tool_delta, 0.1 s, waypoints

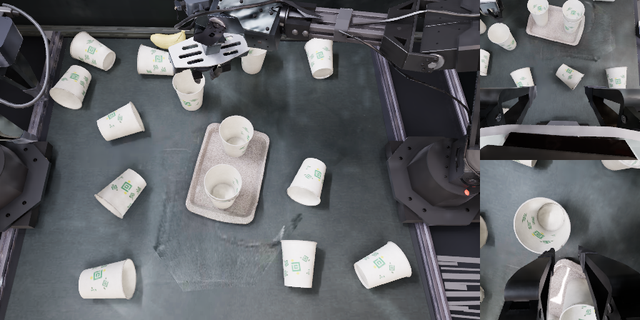R -49 597 453, -18 96 19, 92 10 38, 25. L -277 433 252, 48 88 1, 4 -1 -100, 63. Camera 711, 4 92 40, 100 -5 0

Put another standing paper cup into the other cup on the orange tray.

R516501503500502505501 L500500500500500500500
